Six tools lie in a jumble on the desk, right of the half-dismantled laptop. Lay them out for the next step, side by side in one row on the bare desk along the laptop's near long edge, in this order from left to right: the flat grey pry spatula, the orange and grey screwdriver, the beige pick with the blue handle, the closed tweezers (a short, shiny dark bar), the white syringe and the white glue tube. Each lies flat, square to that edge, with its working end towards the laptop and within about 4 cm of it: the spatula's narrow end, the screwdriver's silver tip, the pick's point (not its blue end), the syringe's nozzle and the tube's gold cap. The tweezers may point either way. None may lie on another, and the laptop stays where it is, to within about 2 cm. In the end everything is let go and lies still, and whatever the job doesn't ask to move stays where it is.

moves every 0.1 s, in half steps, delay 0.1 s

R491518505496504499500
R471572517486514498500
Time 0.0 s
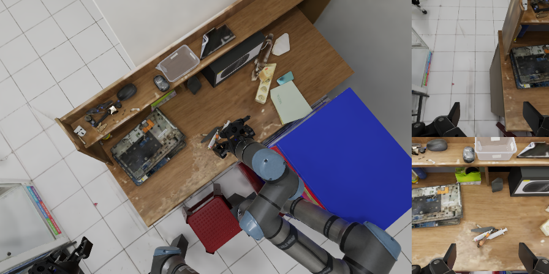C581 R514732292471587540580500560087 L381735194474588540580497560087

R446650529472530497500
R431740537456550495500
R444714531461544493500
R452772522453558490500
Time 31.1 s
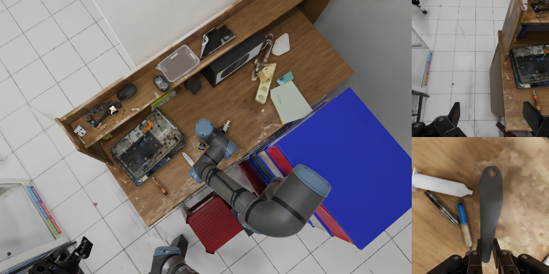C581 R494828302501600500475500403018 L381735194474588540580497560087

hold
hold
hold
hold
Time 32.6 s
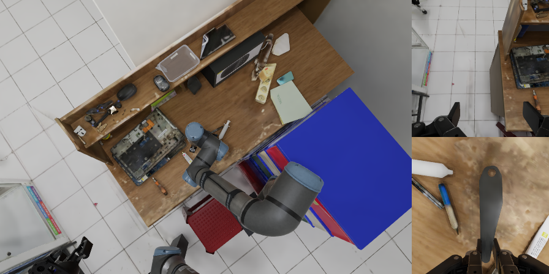C581 R482827298500600500467500406018 L381735194474588540580497560087

R315508384500536500490
R310508364500538500490
R311510348500540500490
R315512335500540500490
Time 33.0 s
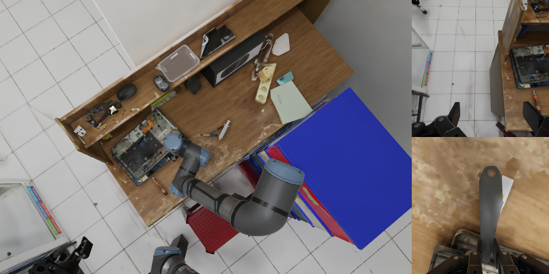C581 R460827285500600500453500412018 L381735194474588540580497560087

R327512325500540500490
R342512321500540498490
R359512324500536498490
R380512334500534498490
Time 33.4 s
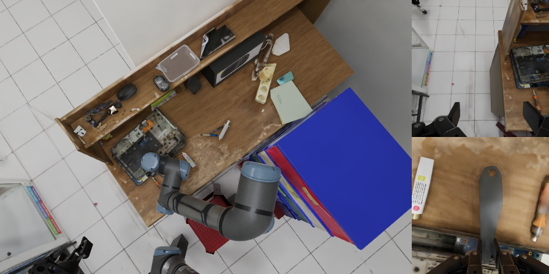C581 R439828265499600500439500420018 L381735194474588540580497560087

R402512350500528498490
R424510374500524500490
R447510406500516500490
R468508440500512500490
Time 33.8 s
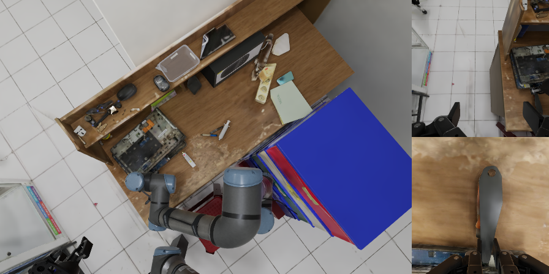C581 R426829246500600500430500428018 L381735194474588540580497560087

R482506464500506500490
R491504482
R495504491
R497504495
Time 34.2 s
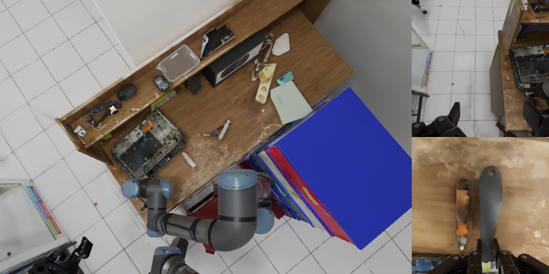C581 R423830241500600500428500431018 L381735194474588540580497560087

R498504498
hold
hold
hold
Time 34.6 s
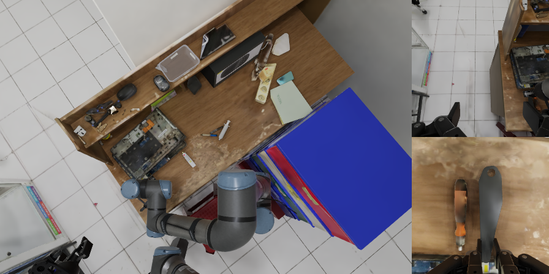C581 R422830240500600500428500431018 L381735194474588540580497560087

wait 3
R500510500
R500522500
R500534500
R502536500
R502530500
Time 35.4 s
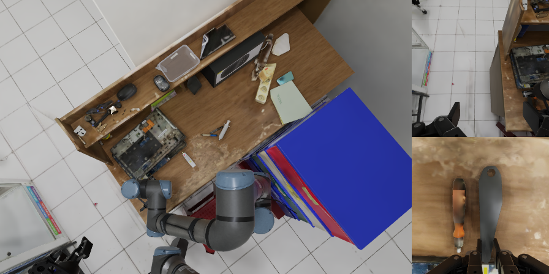C581 R422832240500600500428500431018 L381735194474588540580497560087

R502524500
R504516501
R504510501
R504508501500500498514
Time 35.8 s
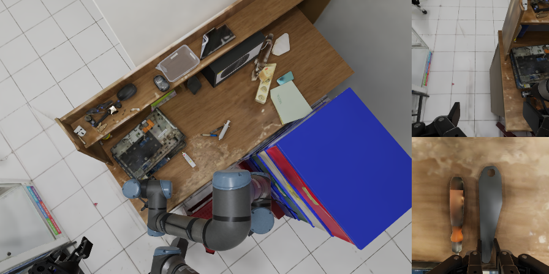C581 R422835240500600500428500431018 L381735194474588540580497560087

R502504500500500498507
R502504500500500500507
R502502500500500500507
R500488500500500500505
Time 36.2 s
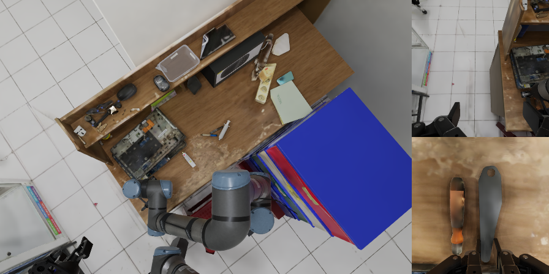C581 R422836240500600500428500431024 L381735194474588540580497560087

R500476500
R500442500
R498408500
R498416500
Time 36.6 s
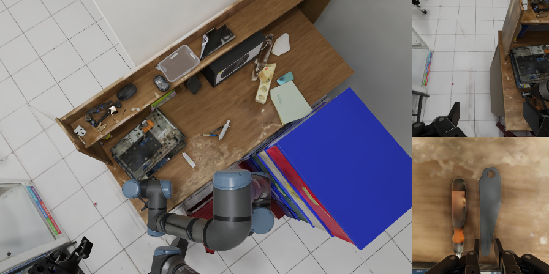C581 R423834240501600500428501431025 L381735194474588540580497560087

R498434500
R498458500
R498476500
R498486500
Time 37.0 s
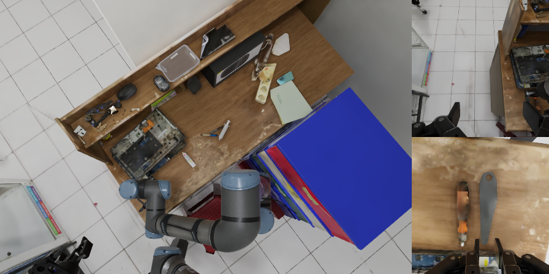C581 R423826240501600500428501431025 L381735194474588540580497560087

R498492500
R498494500
hold
hold
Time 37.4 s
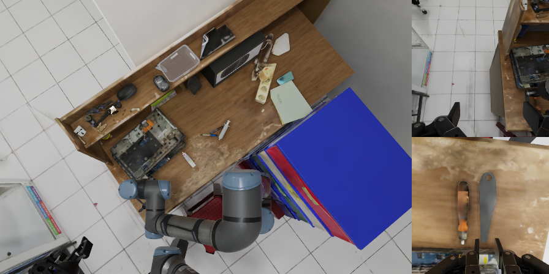C581 R423824240500600500428500431025 L381735194474588540580497560087

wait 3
R503502505
R507502517500496500500
R516502535500492500500
R528502560500488500500
R543500582500482500500
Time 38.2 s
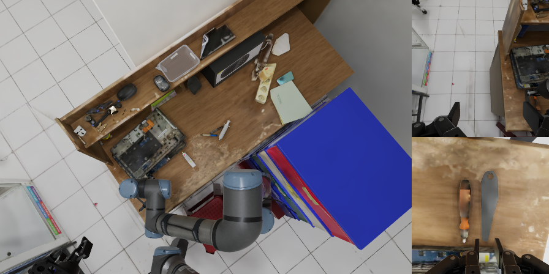C581 R423824242500600500428500430025 L381735194474588540580497560087

R558500603500478500500
R573500622500472500500
R587500636500468500500
R601500647500464500500
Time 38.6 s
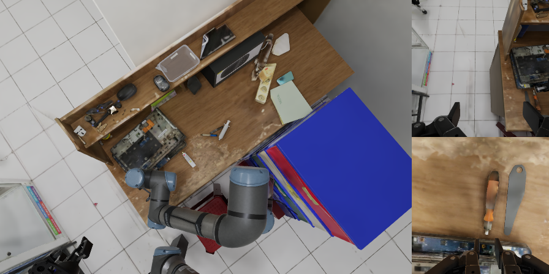C581 R429824253500600500435500424025 L381735194474588540580497560087

R616500653500462500500
R630500658500458500500
R642500656500458500500
R653500652500456500500
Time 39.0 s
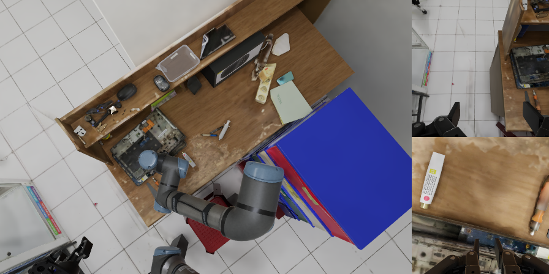C581 R442824272500600500448500415025 L381735194474588540580497560087

R660500645500456500500
R666502635500456498500
R668502624500456498500
R666502611498458498500
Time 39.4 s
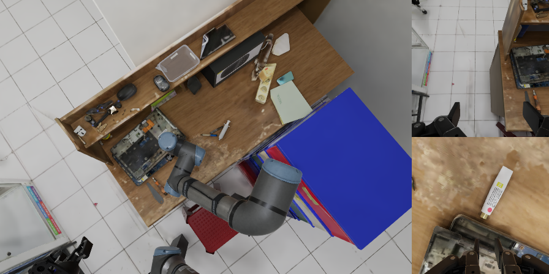C581 R460824290500600500464500407025 L381735194474588540580497560087

R662502598500460500500
R654502583500462500500
R645502569500464500500
R628502556500468500500
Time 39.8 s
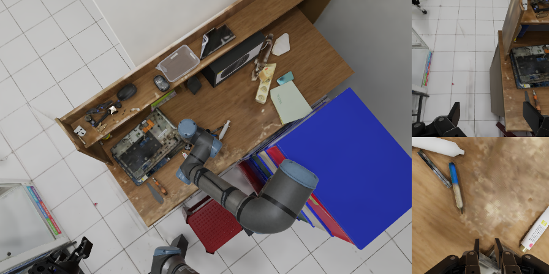C581 R480824302500600500481500402025 L381735194474588540580497560087

R610502545498474500500
R590502533498480500500
R565502523498486500500
R542502513500490500500
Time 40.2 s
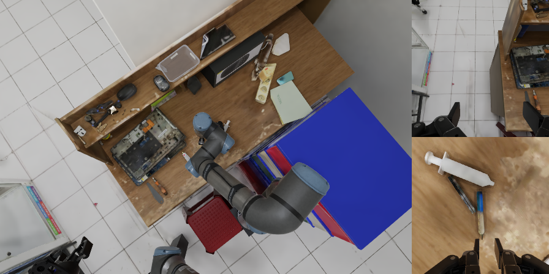C581 R493824309500600500492500400025 L381735194474588540580497560087

R525502506
R514502502
R508502501
R506502499
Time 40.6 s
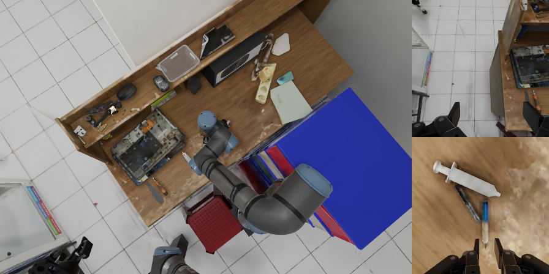C581 R497824310500600500495500400025 L381735194474588540580497560087

R504502499
hold
hold
hold
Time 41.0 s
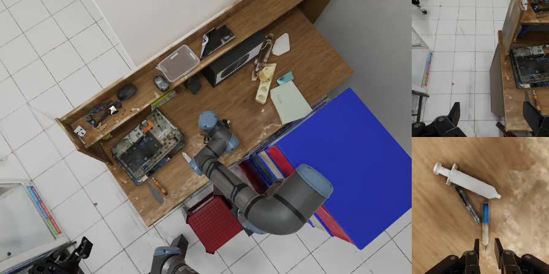C581 R498824310500600500496500400025 L381735194474588540580497560087

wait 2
R498512500
R496524501
R494536499
R494540499498498500500
R496544499
R498546500
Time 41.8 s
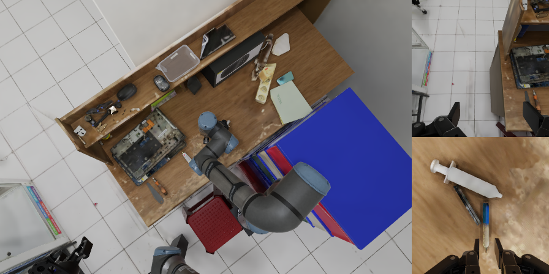C581 R497827310500600500496500400025 L381735194474588540580497560087

R498546498
R500544498
R500536498
R500528498
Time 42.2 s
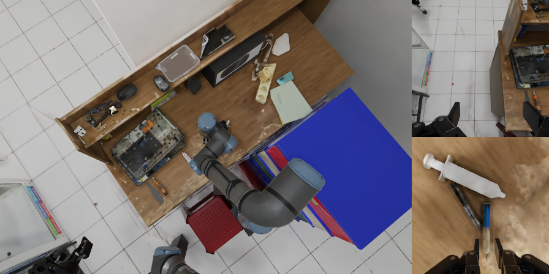C581 R497833310500600500496500400025 L381735194474588540580497560087

R500520500
R500514500
R500510500
R500508498
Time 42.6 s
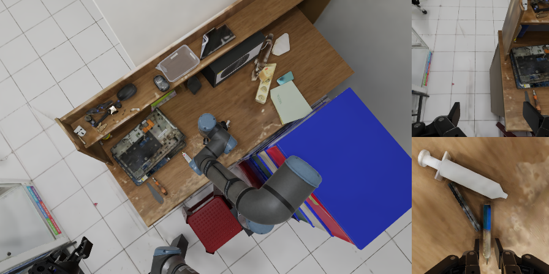C581 R497835310500600500496500400025 L381735194474588540580497560087

R500506498500500500475
R500504498500500500475
R500502500500500500475
hold
